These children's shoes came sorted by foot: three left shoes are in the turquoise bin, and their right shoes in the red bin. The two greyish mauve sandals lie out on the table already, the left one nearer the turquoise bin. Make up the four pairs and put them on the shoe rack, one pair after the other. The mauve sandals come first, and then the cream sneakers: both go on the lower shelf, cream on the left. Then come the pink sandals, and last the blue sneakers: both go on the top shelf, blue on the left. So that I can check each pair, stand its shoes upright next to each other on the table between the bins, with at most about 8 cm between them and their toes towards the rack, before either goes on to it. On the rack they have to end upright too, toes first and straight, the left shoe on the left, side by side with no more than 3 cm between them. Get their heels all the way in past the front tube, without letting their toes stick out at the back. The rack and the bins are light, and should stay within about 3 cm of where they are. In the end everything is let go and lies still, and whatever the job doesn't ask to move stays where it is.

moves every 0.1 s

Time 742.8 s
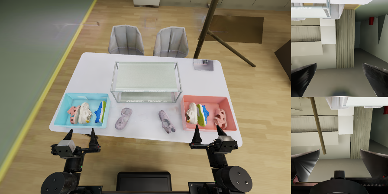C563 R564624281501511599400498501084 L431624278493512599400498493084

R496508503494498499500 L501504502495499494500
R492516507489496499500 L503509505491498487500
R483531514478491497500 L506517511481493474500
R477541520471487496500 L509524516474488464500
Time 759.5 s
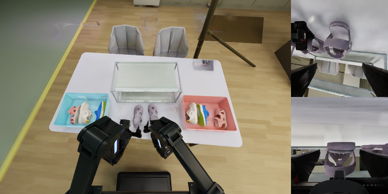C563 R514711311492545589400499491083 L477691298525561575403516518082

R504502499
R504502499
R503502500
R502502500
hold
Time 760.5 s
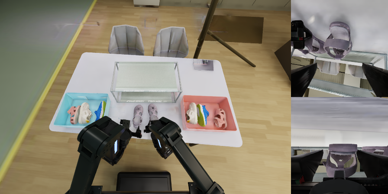C563 R515712310493545589400500492069 L477691298525561575403516519082

R499498501501500500460 L501527480495507513500
R499498501501500501460 L500531476495509516500
R499498501500500501460 L499521484497506511500
R499498501500500500460 L497511493498503506500
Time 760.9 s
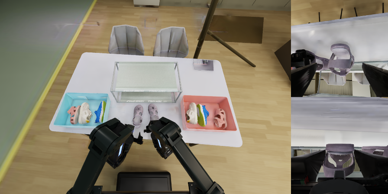C563 R515712310493545589400500492059 L478700291522568570404502528082

R499495501 L498503499
R499491502 L498503499
R500484512501501501490 L498503499
R501478522501502501490 L499502499
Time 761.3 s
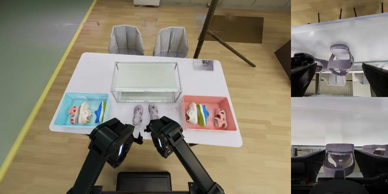C563 R516709312494546588400501493059 L477701291521569569404501528082

R502480542502504501490 L499502499
R502486555501504501490 L499502499
R506492561500504501490
R508495560500503500490
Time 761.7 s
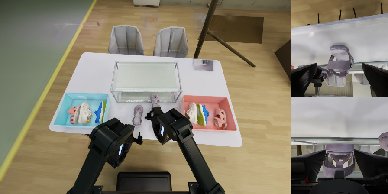C563 R518704333500545589400500500059 L477701291521569569404501528082

R514497556
R520498552500500500490
R525501546
R524502543
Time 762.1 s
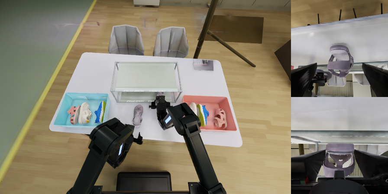C563 R527704352503545589400501503059 L477701291521569569404501528082

R520502540
R517503537
R509507526
R502509517
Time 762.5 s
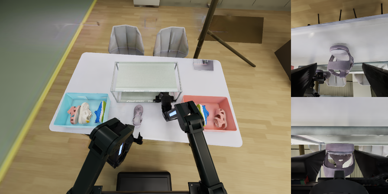C563 R535706364503545589400501503059 L477701291521569569404501528082

R496508509
R495504506
R497498505
R497496505
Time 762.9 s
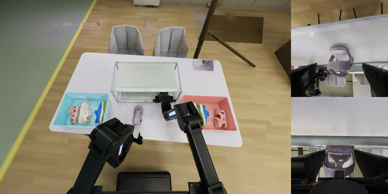C563 R534710365502547588400501502059 L477701291521569569404501528082

R497495504
R497495504
R498496504
R498496504
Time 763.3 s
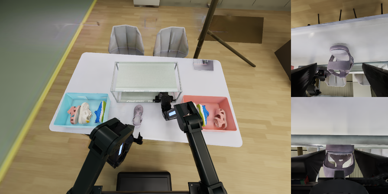C563 R534709365502547589400501501059 L477701291521569569404501528082

R498496503
R498497502
R499498501
R499498501
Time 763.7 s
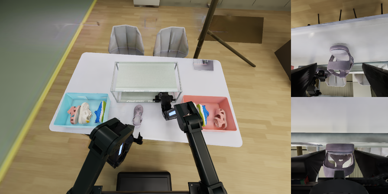C563 R534709366501546589400500501059 L477701291521569569404501528082

hold
hold
hold
R499500500500500500525 L503503505502499500500
R500500500500500500526 L506505510503497499500
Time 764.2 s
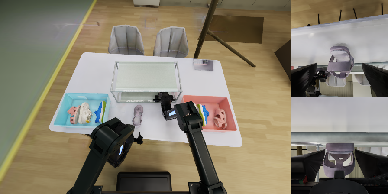C563 R534708366501545589400500501070 L478702292521569569404501528082

R500500495500500500521 L509509519505494499500
R500501488 L511512527507492498500
R499498478 L508514528507490498500
R498493472 L504512526506490499500
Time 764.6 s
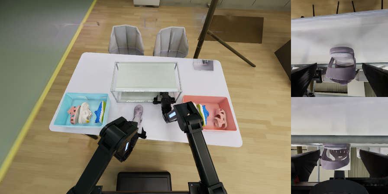C563 R533708360500545589400500500082 L482707301516563576402501520082

R499490462 L501510523505490499500
R500489455 L500510520504491499500
R500489464 L498508512503493500500
R500491475 L497504506502495500500
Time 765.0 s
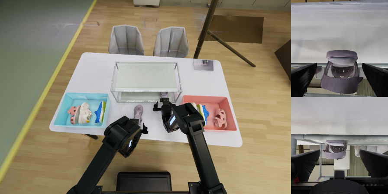C563 R533705346500545589400501500082 L483711307510559580401501512082

R502494488 L497501502501497500500
R502498495 L499500502
R502499499 L499499501
hold
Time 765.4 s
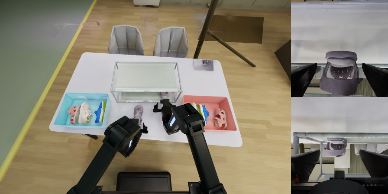C563 R533704344500544590400500500082 L483711308510559580401501511082

R502500499
R502501498
R501502498
R501502499
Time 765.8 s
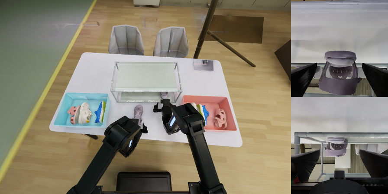C563 R533704344501544590400500501082 L482711308509559581400501510082

hold
hold
hold
hold
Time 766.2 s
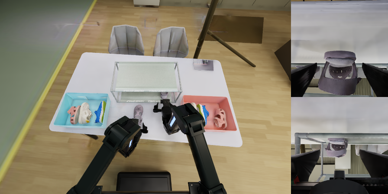C563 R533704344501545589400500501082 L482711308508559581400501510082

R505493494496498497500 L500500500500500500460
R511487488493495494500 L500500500500500500460
R523474479489492491500 L500500500500500500460
R531469470485491489500 L500500500500500500460
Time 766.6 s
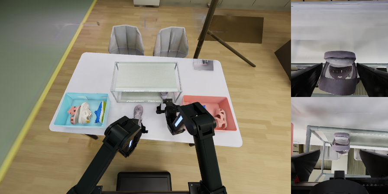C563 R538699339500552585400506496082 L482711308508559581400501510062

R541463470483495494500 L500500500500500500460
R547463470482498500500 L500500500500500500460
R557474474481502506500 L501493502
R563485478480504508500 L501487504
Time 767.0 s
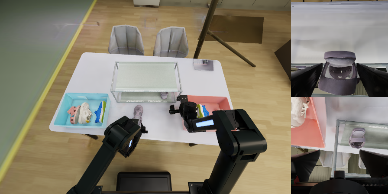C563 R560682329501570572400505496082 L482710307508559580400500510062

R563498486479505510500 L508482516
R561502494480505512500 L515480528501498499490
R553505499483503513500 L523484544501497499490
R548507501484503513500 L527490553501496500490
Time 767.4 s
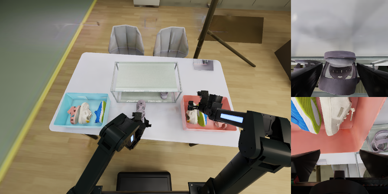C563 R586680330497583556400492506082 L489705319507559581400501508062

R527509499489501510500 L527494556500496501490
R510507497493499507500 L526497556500496501490
R498505497497497504500 L523502550498497502490
R498502499499498502500 L522502546498498502490
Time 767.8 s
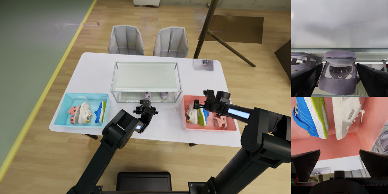C563 R591682329492587549401486508082 L500703340505558581400501505062

R498502499 L523502546
R498502500 L524502548
R498502500 L522503544
R499502500 L519504539
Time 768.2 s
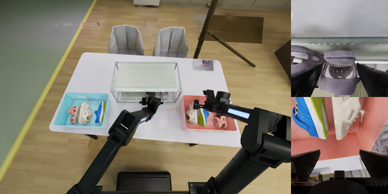C563 R591682329492587549401486508082 L510704358503558581400501503062

L512508527
L505510517
L501509510
L500505507
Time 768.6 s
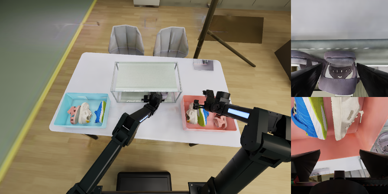C563 R590682329491587549401485507082 L512709363502560580400500503062

L501499506
L501496505
L501495504
L501495504
L501496504
L501496504
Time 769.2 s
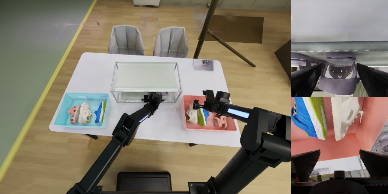C563 R590682329490587549401485507082 L512709363502561580400500503062

L501495504
L501497503
L501498502
hold
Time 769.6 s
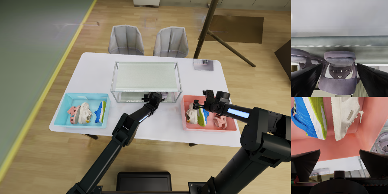C563 R590682329490587549401485507082 L512708364503559580400500503062

hold
hold
hold
hold
hold
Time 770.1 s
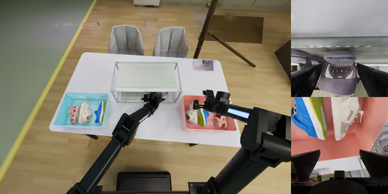C563 R590682329490587549401485507082 L512708364503559580400500504062

L500500500500500500523
L500500499500500500523
L500501499500500500519
L499502499
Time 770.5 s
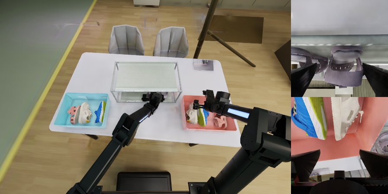C563 R590682329490587549401485507082 L512707365503559581400501504083

L499502498
L499502498
L499502499
L500500496
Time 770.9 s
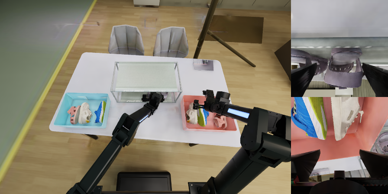C563 R590682329490587549401485507082 L512708364503559580400500504083

L499499492
L499497480
L499493472
L495489462
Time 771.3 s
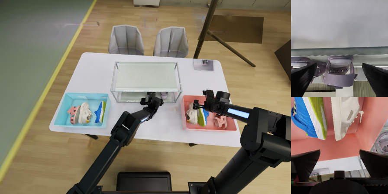C563 R590682329490587549401485507082 L509709355502561579400499504083

L488487457
L471482463500498500500
L459478471499498502500
L444474480495498505500
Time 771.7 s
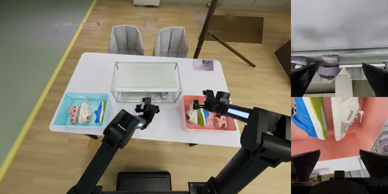C563 R590682329490587549401485507082 L498703339500563577400496504083

L436473484492498507500
L431474487488499506500
L431477488486500505500
L433481489485501504500
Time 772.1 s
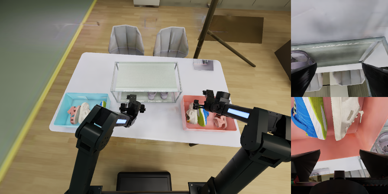C563 R590682329490587549401485507082 L475694336494572569401490501083

L436483490485501504500
L435484491486500504500
L431484491487500504500
L431487490489499503500
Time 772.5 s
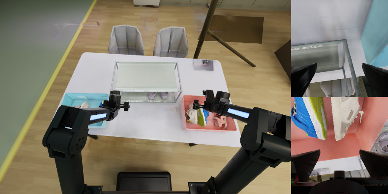C563 R590682329490587549401485507082 L445686334488582556401485500083

L434489490490499502500
L434491491489499500500
L432491493489498498500
L429492494491498496500
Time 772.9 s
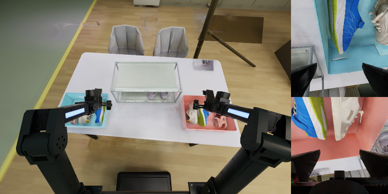C563 R590682329490587549401485507082 L421683332485588546401484498083

L430495493492498495500
L436501494493499495500
L443506493494500496500
L461508493495501497500
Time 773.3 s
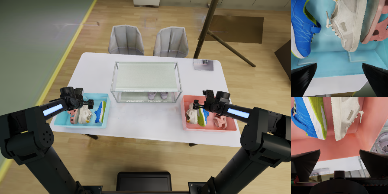C563 R590682329490587549401485507082 L391682330485591538401487494083

L474506495497502498500
L492504498498502498500
L500502500499502498500
L504501500
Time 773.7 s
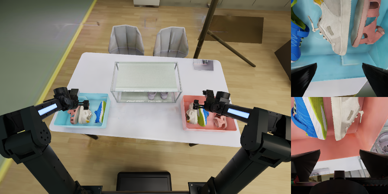C563 R590682329490587549401485507082 L385682329486592537401487495083

L504501500
L504502499
L504502499
L503501500
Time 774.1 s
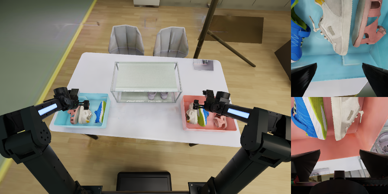C563 R590682329490587549401485507082 L386683329487592537401488495083

L502501500
hold
hold
hold
R499506502500500500474 L500506502500500500491
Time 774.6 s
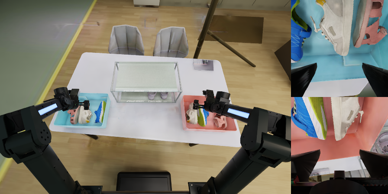C563 R590682329490587549401485507077 L386683329488592536401488496081

R498513504500500500474 L499513503500500500491
R497524507500500500485 L497526505501500500495
R496530510 L495534507
R493529510 L495533508
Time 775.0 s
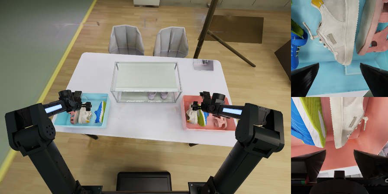C563 R589692331490587548401485506057 L386694330488593536401489496075

R493525509 L496528508
R494520509 L498522508
R494519509 L500520507
R493517508 L502520506
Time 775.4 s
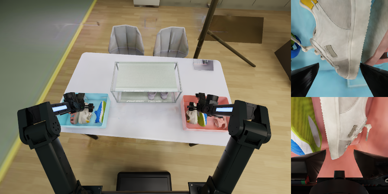C563 R586700334490587548401485506057 L386703333488592537401489497075

R492516507 L501520506
R495511505 L500515504
R498507503 L499510502
R500503502 L498503502
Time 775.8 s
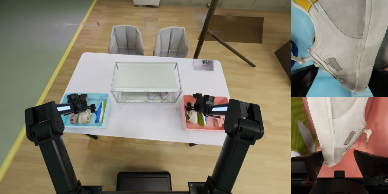C563 R584704335490587548401485506057 L386708334489592537401489497075

L498501502
hold
hold
hold
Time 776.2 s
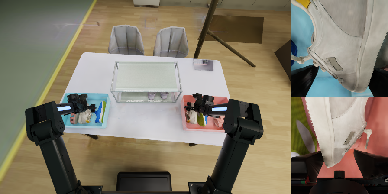C563 R584704336490587548401485507057 L386708334489592537401489497075

hold
hold
hold
hold
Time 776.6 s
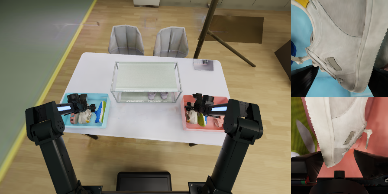C563 R584704336491587549401485507057 L386708334488592537401488496075

hold
R501500499500500501460 L499500499500499499460
R502500499500500501460 L498500500500500499460
R503500499500500501460 L497499500500500500460
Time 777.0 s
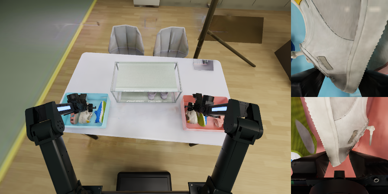C563 R584704336490587549401485507035 L385708335488592537401489496043

R504501499500500500465 L497500499499500500460
R503500499500500500465 L498500498499500500460
R502499499500500500465 L498500498499500500460
R502488499 L498497498500500500460
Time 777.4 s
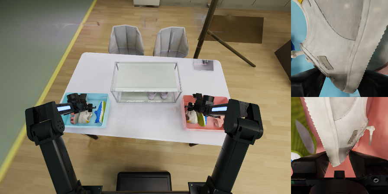C563 R584704335490587548401484507035 L385708335488592537401489496041

R502478499 L498495498
R502459501 L498481498
R503445503 L498467498
R500441500 L497450501
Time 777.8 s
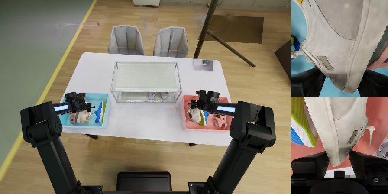C563 R585692335490587549401485508035 L386704333488593536401489495040

R496444496500500501490 L497442502
R477456488500501507490 L505442497
R459464482501501512490 L513444494500500498490
R439481480501500518490 L535456487501500495490
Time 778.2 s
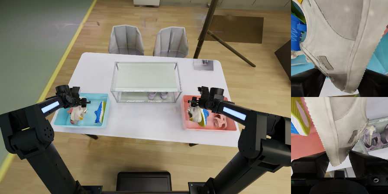C563 R578675331486586549403479509035 L387683333488592537401489495040

R430493483501499520490 L553467482504501493490
R427507489501496521490 L568480480505501489490
R427514494500495522490 L573484485506501486490
R432519497500494522490 L570489490506501483490
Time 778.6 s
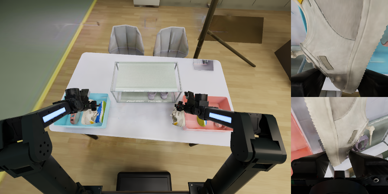C563 R548680325460580546412453505035 L413675324501592540400503497040

R435523495499493523490 L568493493505501481490
R438526495500492526490 L570502496502503479490
R437528494501490528490 L574507498500504477490
R451520495501491525490 L575515499498506476490
